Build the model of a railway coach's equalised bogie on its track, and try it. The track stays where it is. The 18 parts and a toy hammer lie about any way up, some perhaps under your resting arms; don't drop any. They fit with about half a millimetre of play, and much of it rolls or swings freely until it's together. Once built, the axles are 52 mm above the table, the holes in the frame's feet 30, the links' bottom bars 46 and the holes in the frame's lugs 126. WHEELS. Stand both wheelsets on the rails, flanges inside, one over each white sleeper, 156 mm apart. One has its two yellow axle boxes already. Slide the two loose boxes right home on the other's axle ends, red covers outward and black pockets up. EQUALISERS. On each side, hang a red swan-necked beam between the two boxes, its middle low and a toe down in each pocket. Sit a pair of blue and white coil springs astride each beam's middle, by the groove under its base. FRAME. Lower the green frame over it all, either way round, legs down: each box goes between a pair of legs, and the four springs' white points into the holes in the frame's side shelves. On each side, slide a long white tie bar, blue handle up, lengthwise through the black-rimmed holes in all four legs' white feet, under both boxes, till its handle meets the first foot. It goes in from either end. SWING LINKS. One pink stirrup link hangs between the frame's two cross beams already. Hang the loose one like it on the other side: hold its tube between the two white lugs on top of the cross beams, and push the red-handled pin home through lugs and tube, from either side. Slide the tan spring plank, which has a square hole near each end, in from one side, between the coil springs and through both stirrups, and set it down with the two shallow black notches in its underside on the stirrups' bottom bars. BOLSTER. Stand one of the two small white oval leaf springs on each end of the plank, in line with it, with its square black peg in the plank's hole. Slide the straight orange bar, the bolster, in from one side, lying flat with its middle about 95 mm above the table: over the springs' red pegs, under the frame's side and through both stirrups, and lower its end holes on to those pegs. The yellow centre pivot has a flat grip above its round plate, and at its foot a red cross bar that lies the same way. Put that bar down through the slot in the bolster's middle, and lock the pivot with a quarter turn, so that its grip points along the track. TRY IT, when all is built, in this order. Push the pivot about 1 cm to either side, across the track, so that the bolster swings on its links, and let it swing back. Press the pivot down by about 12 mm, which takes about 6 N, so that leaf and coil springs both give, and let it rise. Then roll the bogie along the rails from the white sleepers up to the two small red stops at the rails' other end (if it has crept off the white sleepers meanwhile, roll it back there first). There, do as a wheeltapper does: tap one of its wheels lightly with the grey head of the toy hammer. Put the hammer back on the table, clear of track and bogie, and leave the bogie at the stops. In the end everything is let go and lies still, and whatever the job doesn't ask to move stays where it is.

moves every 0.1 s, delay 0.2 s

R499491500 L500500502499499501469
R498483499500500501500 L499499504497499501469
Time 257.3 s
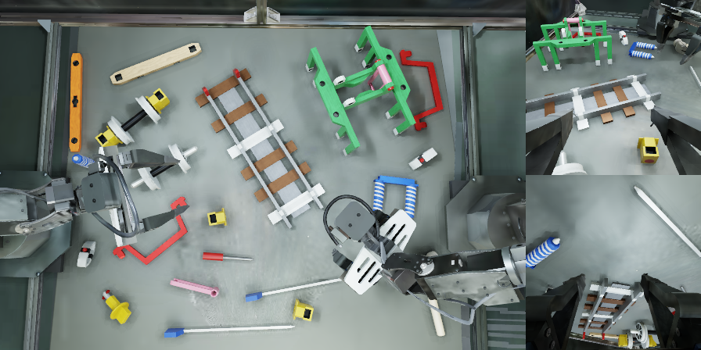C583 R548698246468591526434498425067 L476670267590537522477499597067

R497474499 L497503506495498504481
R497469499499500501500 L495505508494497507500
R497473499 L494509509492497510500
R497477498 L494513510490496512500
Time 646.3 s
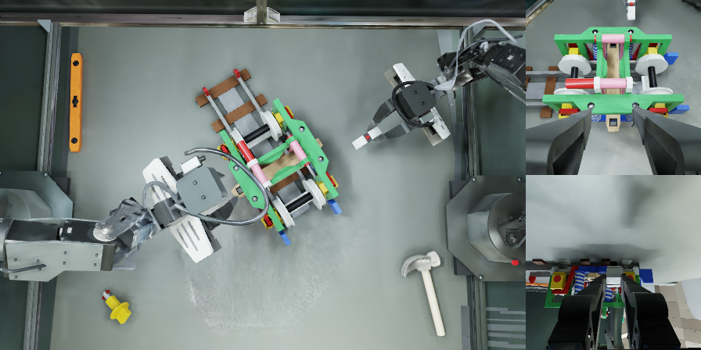C583 R556691294435564459553499415015 L494665265560570537448499585033

R477492506497501508490
R481494503498500506490
R483495502498500505490
R485496500499500505490
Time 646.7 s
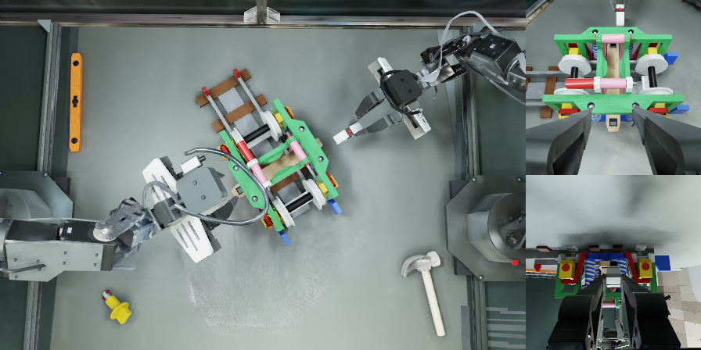C583 R548690295429555456551498414015 L494665265560570537448499585033

R487496500499500504490
R489496501499500503490
R490496501
R491496500
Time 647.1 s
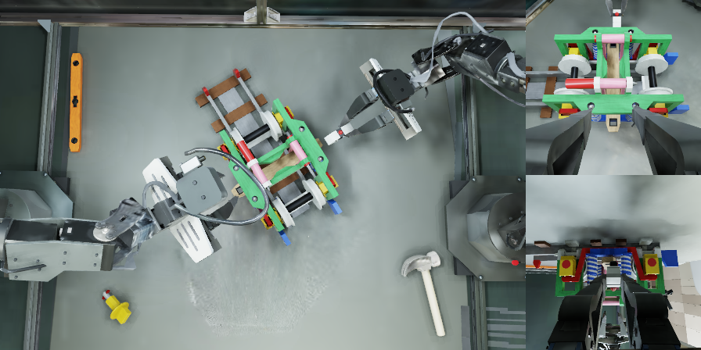C583 R544690294427551455551497414015 L494665265560570537448499585033

R491496500
R491496501
R492496502
R494496502
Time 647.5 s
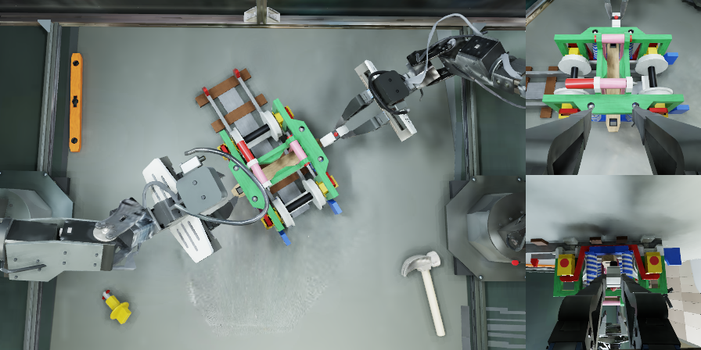C583 R543690293427551455551497414015 L494665265560570537448499585033

R496497503
R497497503
R497496503
R497497503
R497497502
R498498501
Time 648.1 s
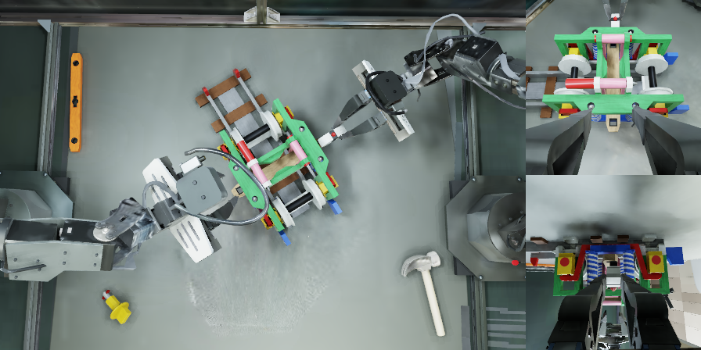C583 R542689294427551455551498414015 L494665265560570537448499585033

hold
hold
hold
hold
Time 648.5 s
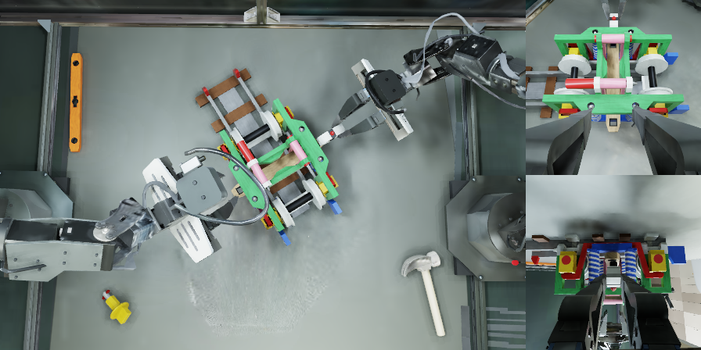C583 R541689294426551455551499414015 L494665265560570537448499585033

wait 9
R498499499
R496499498
R493500496
R492500495
R491500495
R492501495
R494500497
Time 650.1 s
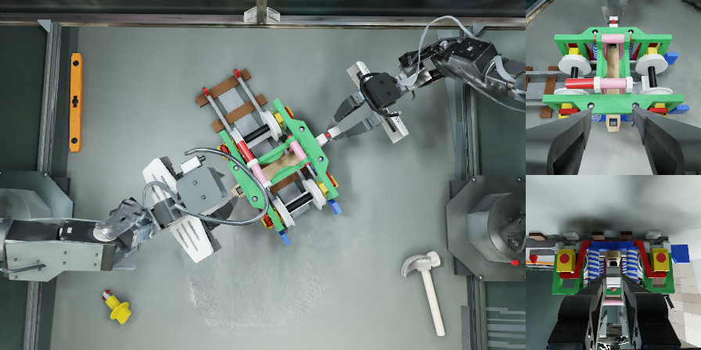C583 R538689292426551455552499414015 L494665265560570537448499585033

R495500498
R495500497
R494501497
R496501497
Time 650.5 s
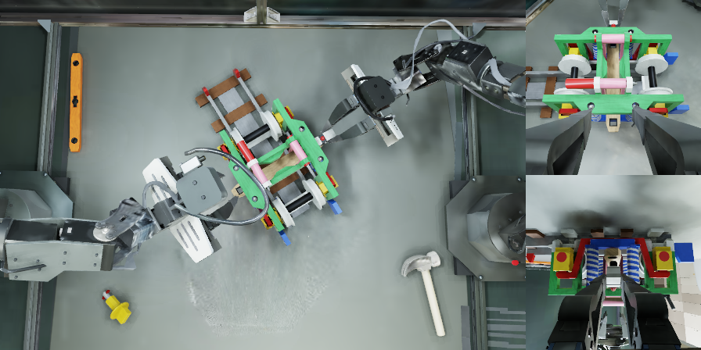C583 R536689291426551455551499414015 L494665265560570537448499585033

R496501498
R496502497
R495501497
R497501498
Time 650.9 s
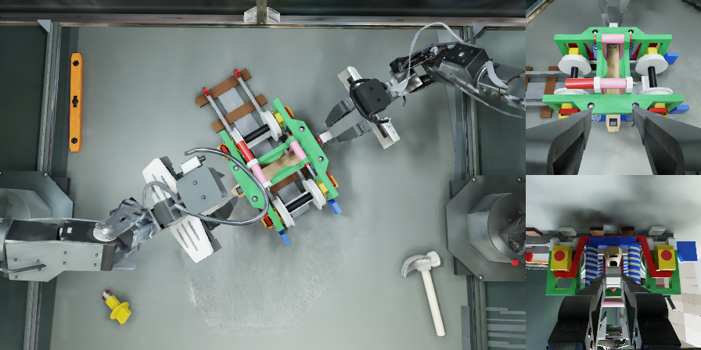C583 R535689290426551455551500414015 L494665265560570537448499585033

R499502499
hold
hold
hold
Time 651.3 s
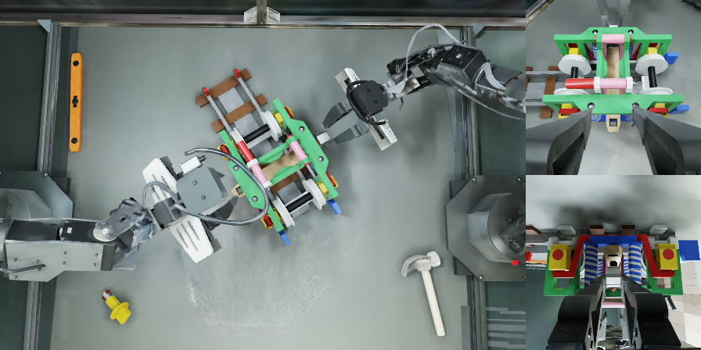C583 R534689290426551455551499414015 L494665265560570537448499585033

hold
R500502499
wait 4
R500502501
R501505500
R501504500
R501505499
R501505499
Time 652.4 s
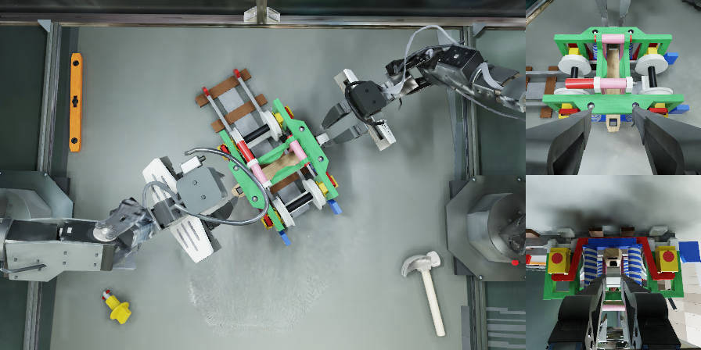C583 R534690290426551455551499414015 L494665265560570537448499585033

R501506499
R501507500
R501505499
R502502498
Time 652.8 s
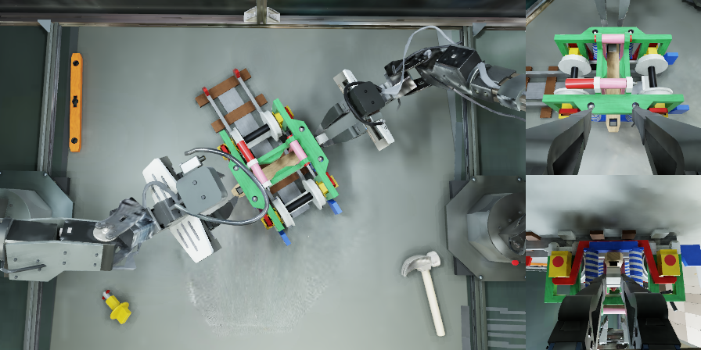C583 R534692290426551455551499414015 L494665265560570537448499585033

R501501499
R502501498
R502501499
R502501498
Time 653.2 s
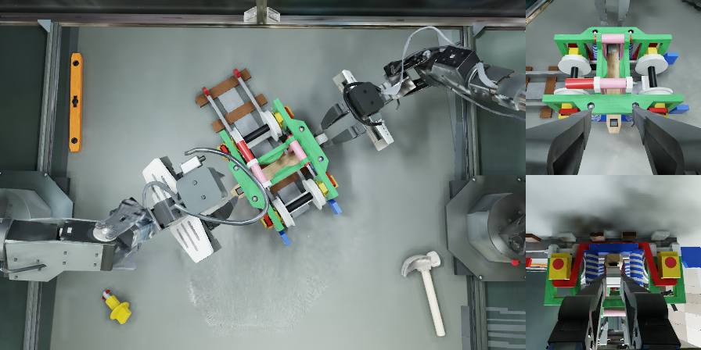C583 R534692290426551455551499414015 L494665265560570537448499585033

R502501498
R502501500
hold
hold
R500500500501500500521 L493505498500498502500
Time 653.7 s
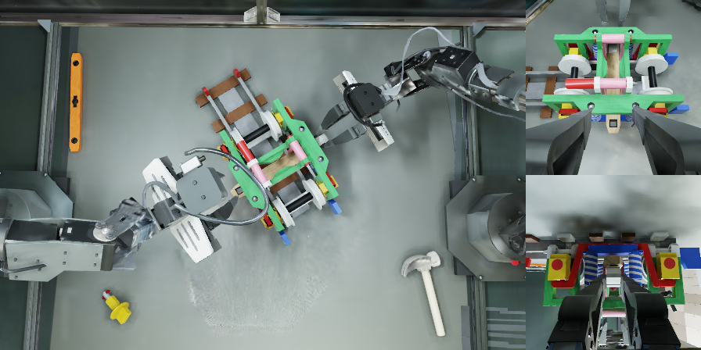C583 R534692290426551455551499414015 L494665265560570537448499585033

R500501499500500500521 L486510496500496503500
R500499500500500500516 L476513491499492502500
L470514485499490502500
R501492505501500501500 L465513483499489501500
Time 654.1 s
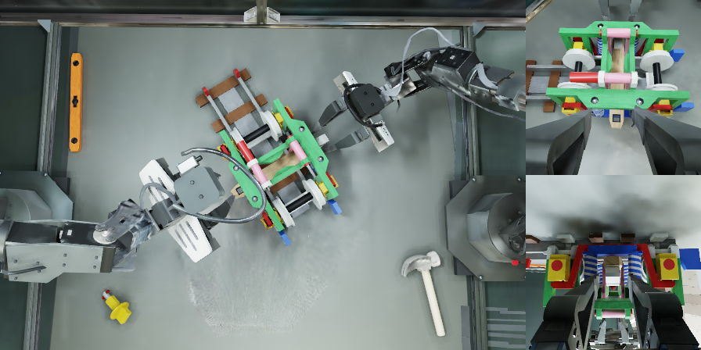C583 R534693290426551455551499414034 L489669264556572541441500581033

R503485508502501502500 L462514483500489502500
R503482511503502502500 L467512486500490502500
R505474512503502502500 L466513487500489502500
R508469511 L465514486500488502500
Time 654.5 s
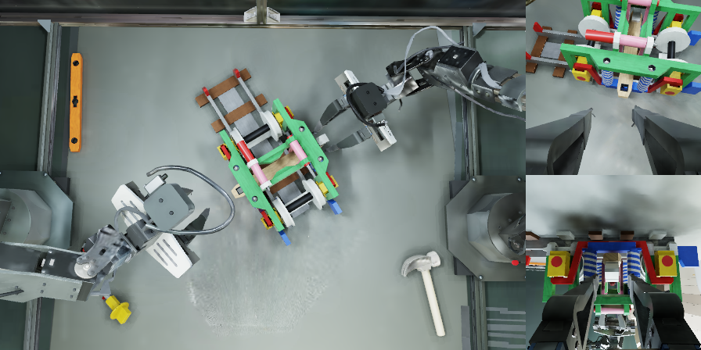C583 R535689291426551456551500414034 L478673258549574547430500571033

R508467510 L465513486500489502500
R506470506500499500500 L464514486500489502500
R504473503 L462516486500488502500
R502477501499499499500 L464516486500489503500
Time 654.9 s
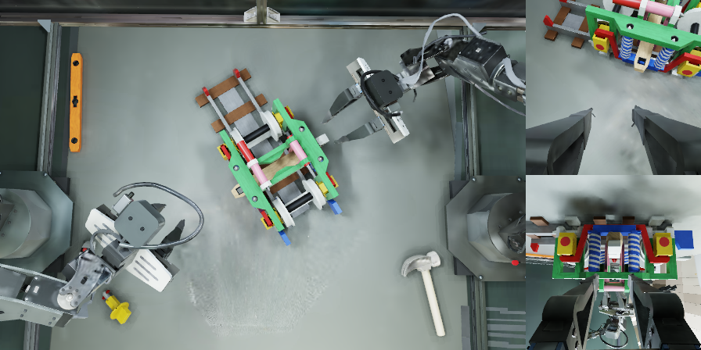C583 R538681292426550456551500414034 L468676254542574552421501561033

R501480502 L464515486501489503500
R500483504 L462516487501487503500
R500486505 L463518488501488504500
R499490505 L462518487501488504500
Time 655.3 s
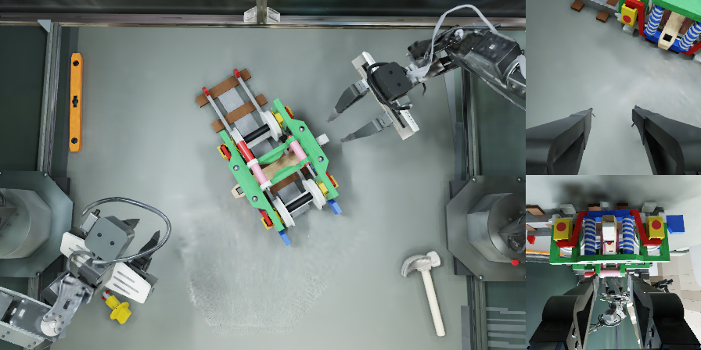C583 R539675291427551454552498415034 L456681248533576557412502548033

R499493506 L460518487501487504500
R498494506 L462516488501489504500
R498495506 L463515490502489504500
R499495505 L466514491502489503500
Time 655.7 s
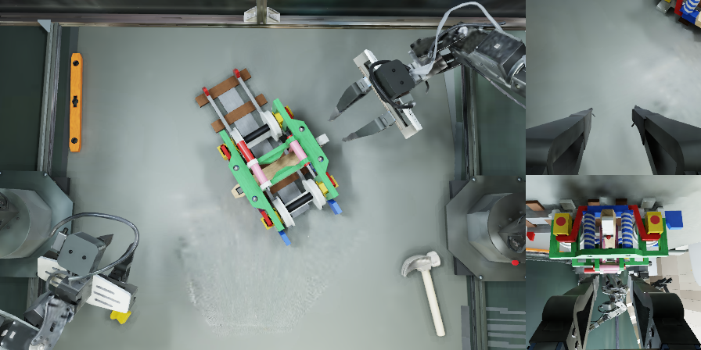C583 R539673291427551454552498415034 L443686241522577559405501533033

R499495505 L468513492502490503500
R499496504 L476510496502493503500
R499498503 L480509497501494503500
L482508497501494502500
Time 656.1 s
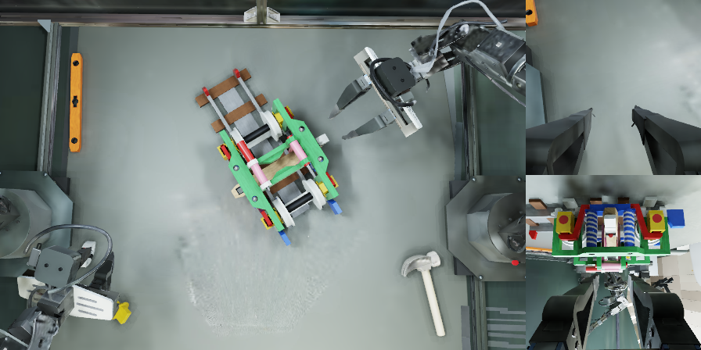C583 R539672292426551455552499414034 L436689238515578560403501523033

L484507497501495502500
L486506498502496502500
L487505500502497502500
L489504501502498501500
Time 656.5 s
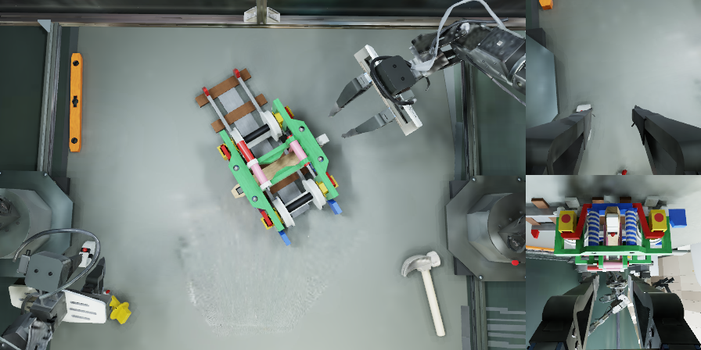C583 R539672292426551455552499414034 L432691235511579560401501517033

L490504502502498501500
L490504503502498502500
L490504503503498502500
L490505502503498502500
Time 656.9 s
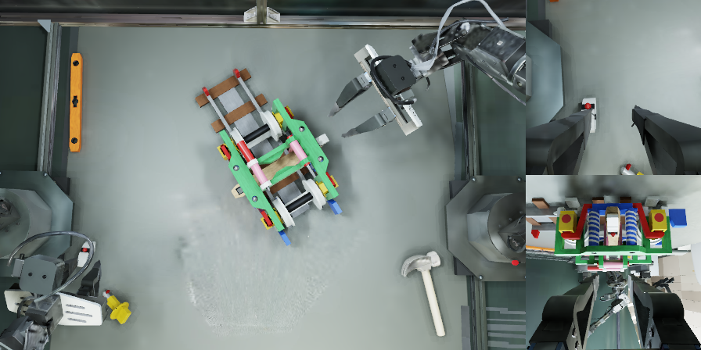C583 R539672292426551455551499414034 L430692234510580559401502515033

L491504503503498502500
L492503504502499502500
L494502505502499502500
L494502505502499502500
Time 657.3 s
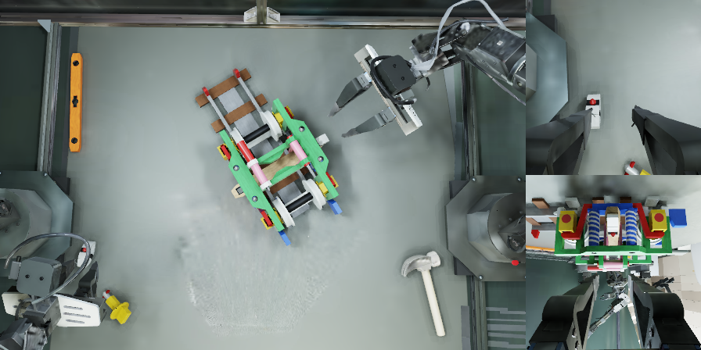C583 R539672292426551455551499414034 L429692233509580559401502513033

L495502505502500502500
L495502505503500502500
L496501504
L497501503
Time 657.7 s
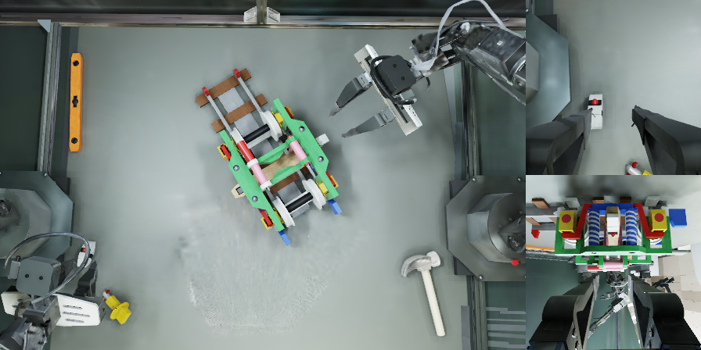C583 R539672292426551455551499414034 L428693234508580560401501513033

L498500501
L499500501
hold
hold
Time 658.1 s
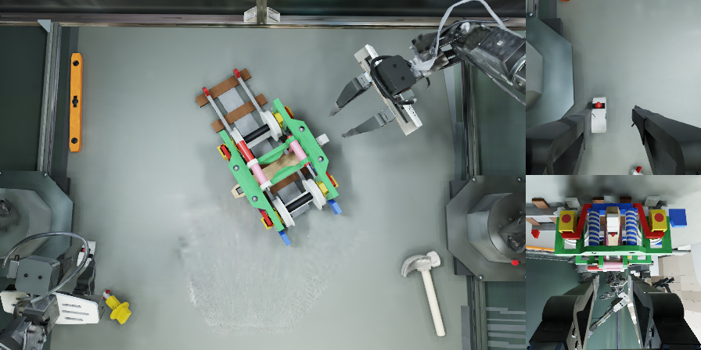C583 R539672292426551455551499414034 L427693235507579561401499512033

hold
L496505499500498500500
L492510498499496500500
L490515497499496500500
L491516498499497500500
L492515499499497500500
L495510499
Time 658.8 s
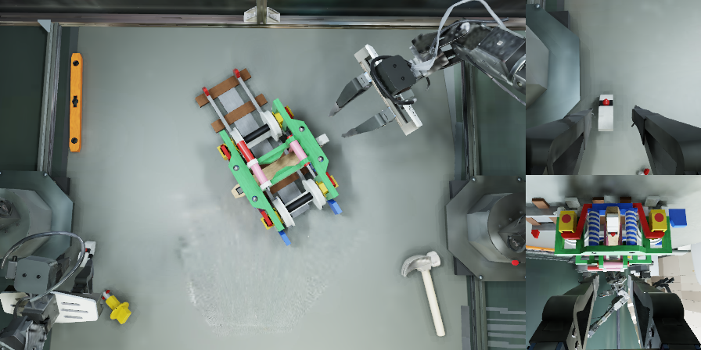C583 R539672292426551455551499414034 L424697234505579562400499509033

L497509500
L499509501
L499509501
L500509502
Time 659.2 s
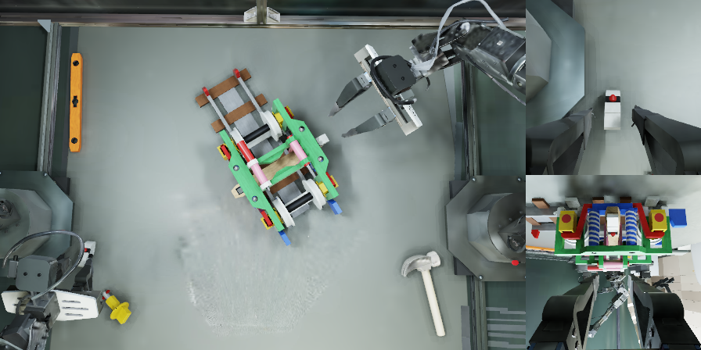C583 R539672292426551455551499414034 L423700234504579561400499507033

L501506501
L501505502
L501506502
L501504502
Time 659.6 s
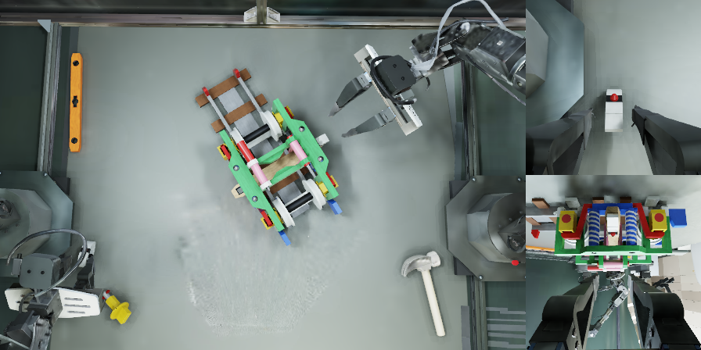C583 R539672292426551455551499414034 L423703235504579561400499508033

L500502502
hold
hold
hold
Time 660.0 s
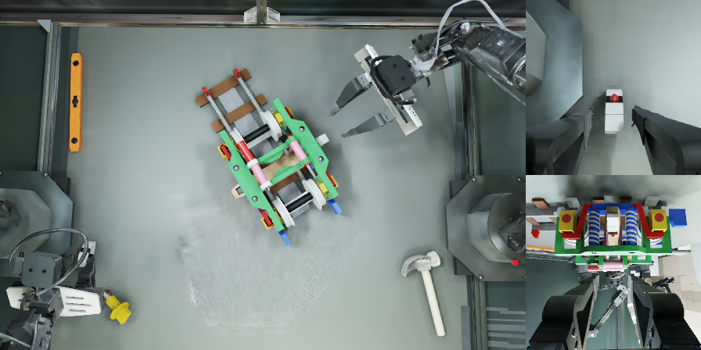C583 R539672292426551455551499414034 L423704235504579561400499508033

hold
hold
hold
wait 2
L500500500500500500467
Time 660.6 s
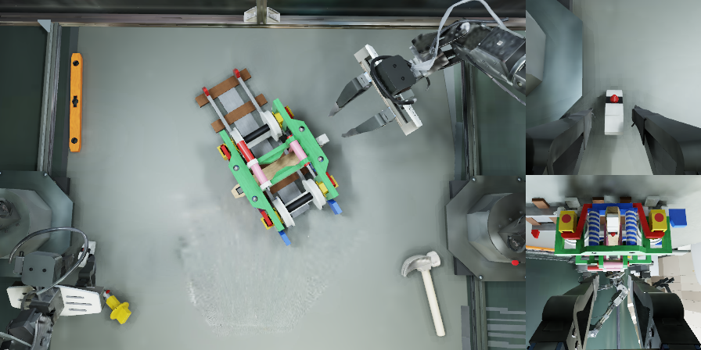C583 R539672292426551455551499414034 L423704235504579561400499507033

L500500500500500500467
L500500500500500500482
L500500500500500500486
L500500499500500500486
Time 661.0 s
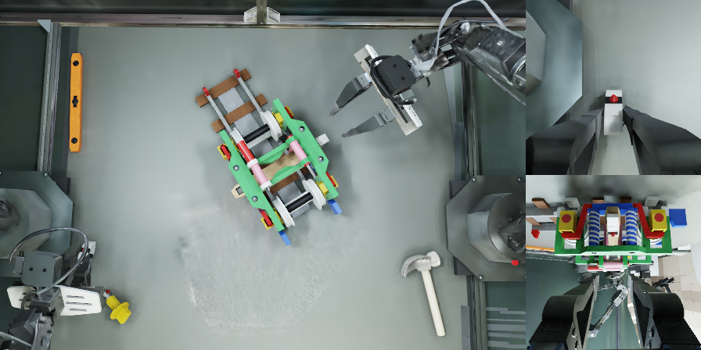C583 R539672292426551455551499414034 L423704235504579561400499507015

L500500500500500500486
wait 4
L502492497499500499490
L505485495498501498490
L512480498500504497490
L520479501502507497490
L527484509507511496490
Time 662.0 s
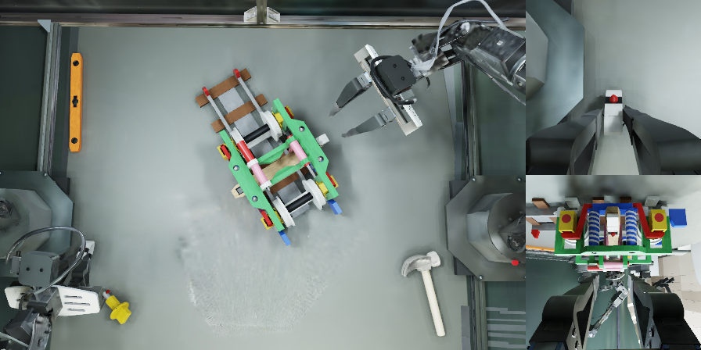C583 R539672292426551455551499414034 L425700236507579561400501509015

L532488514510514495490
L537491516511516495490
L539493518512517494490
L540494518512517494490
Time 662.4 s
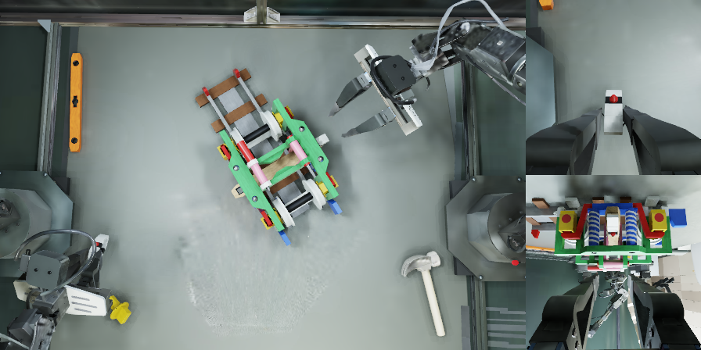C583 R539672292426551455551499414034 L436696240522571567403506525015

L540493517512518494490
L527495511508512497490
L527495511508513497490
L532495512509515496490
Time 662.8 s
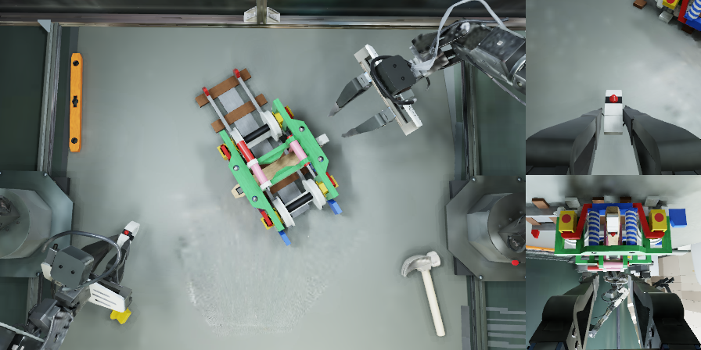C583 R539672292426551455551499414034 L448694245538560570410508542015

L525496510507511497490
L527495510508512496490
L532494512510515495490
L524496509507511496490
